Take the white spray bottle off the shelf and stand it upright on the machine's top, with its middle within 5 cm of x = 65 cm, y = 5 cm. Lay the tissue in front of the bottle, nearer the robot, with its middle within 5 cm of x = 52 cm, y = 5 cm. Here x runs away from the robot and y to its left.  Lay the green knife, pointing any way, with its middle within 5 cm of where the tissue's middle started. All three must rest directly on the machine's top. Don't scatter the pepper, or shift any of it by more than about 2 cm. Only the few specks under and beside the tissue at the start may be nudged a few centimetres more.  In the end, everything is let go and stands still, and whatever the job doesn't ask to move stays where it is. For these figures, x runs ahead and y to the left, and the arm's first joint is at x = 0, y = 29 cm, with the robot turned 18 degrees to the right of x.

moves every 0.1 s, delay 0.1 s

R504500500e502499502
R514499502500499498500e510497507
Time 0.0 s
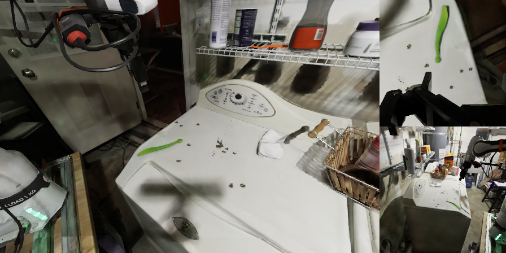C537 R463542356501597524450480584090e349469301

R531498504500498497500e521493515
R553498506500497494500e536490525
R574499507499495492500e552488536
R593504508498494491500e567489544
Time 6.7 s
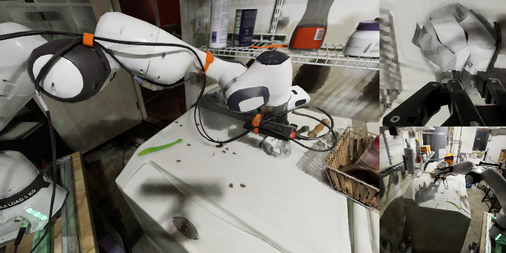C537 R581603364536591520429513569026e441521336

R468455500498500503475
R470469497497500504481
R474487493497500504487
R479499491496501504487
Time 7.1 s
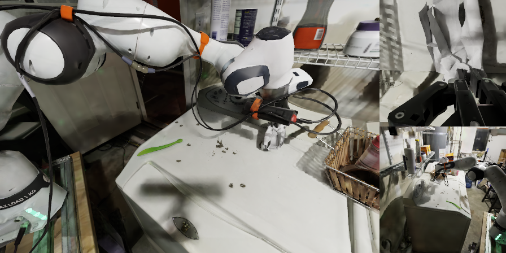C537 R578590367536591522428512569014e438513336

R483504492496501503487
R485502493496500503490
R486501495497500502490
R488502496
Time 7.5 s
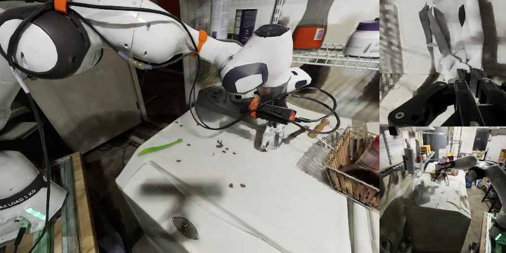C537 R576590365535591520428512569014e436510336

R490505496
R494506497
R498505498
R501503500
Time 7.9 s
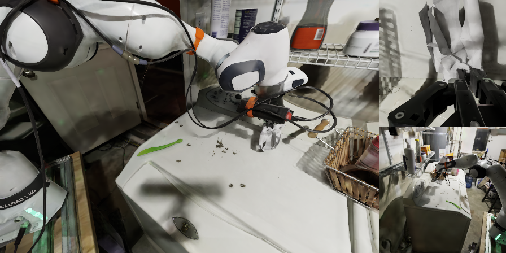C537 R573590364533592519428512569014e435507337

R503501501
R504500501
R504500501
R504500501
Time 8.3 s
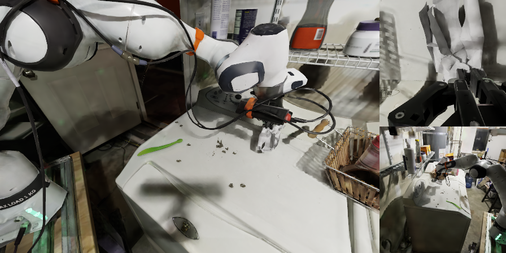C537 R572591364533593519428512569014e435507337

R504500501
R504500501
R504500501
R503500501
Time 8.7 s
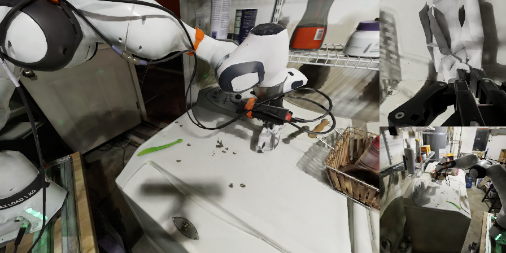C537 R572590364533593519428512569014e435507337

R503500501
R503501501
R502501501
R502501501
R502501501
R502502501
R501502501
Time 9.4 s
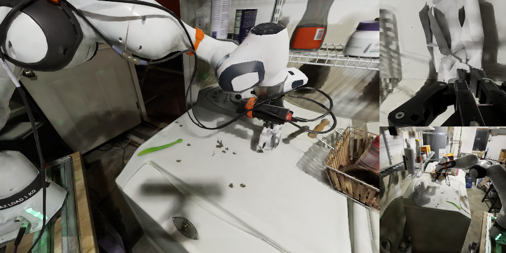C537 R573590364534592519428512569014e435507337

hold
hold
hold
hold
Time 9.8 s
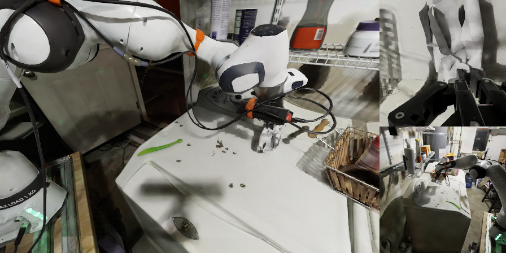C537 R573591364534592519428512569014e435508337

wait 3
R486494504500505500490
R473489508500509500490
R469489509500509501490
R456486509499511501490
R448484506499513502490
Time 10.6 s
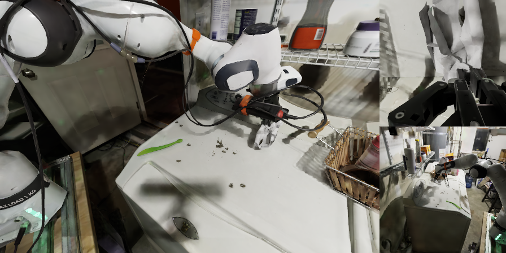C537 R571589368536592518433512573014e432505339

R441483504499515502490
R448487500499512502490
R445488499499513502490
R443490499500514502490
